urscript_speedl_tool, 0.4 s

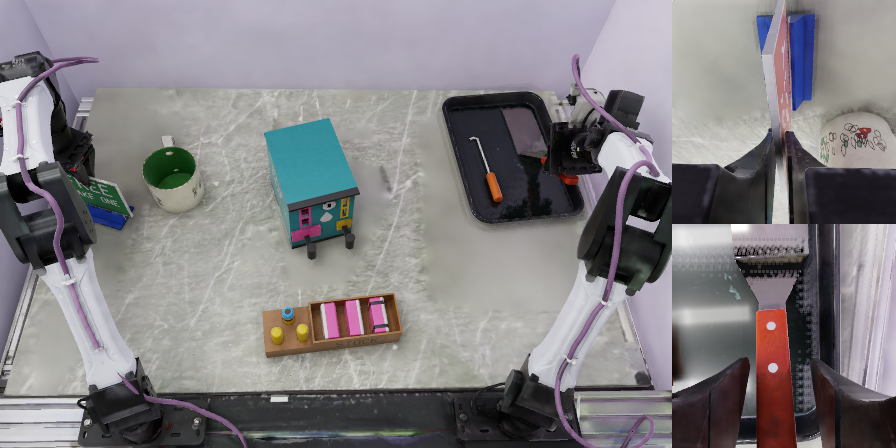R 481 901 668, -6 78 62, 100 0 9, 48. L -445 855 586, -17 99 3, 30 2 95, 5. Camera 975, 2 87 50, 100 -3 0

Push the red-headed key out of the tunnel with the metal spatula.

speedl(in_tool([-0.001, -0.001, 0.000, 0.00, 0.00, 0.00]), a=5) # right
rq_move(121) # right
speedl(in_tool([0.000, 0.001, -0.001, -0.01, 0.00, 0.00]), a=5) # left
rq_move(255) # left
